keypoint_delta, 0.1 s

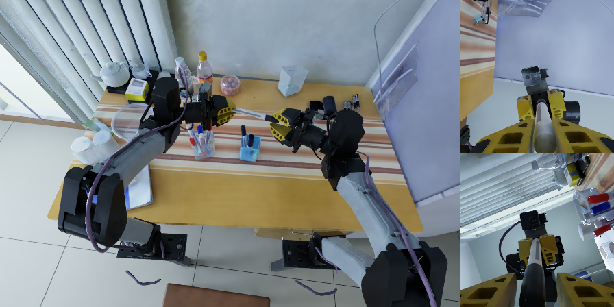R 131 544 392, -83 10 55, -10 94 -33, 29. L 11 542 429, 98 8 18, 5 -98 17, 12. Camera 826, 1 88 47, 100 -1 0

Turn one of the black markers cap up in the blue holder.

R500500500499505498501495502 L500500500500504499500495501
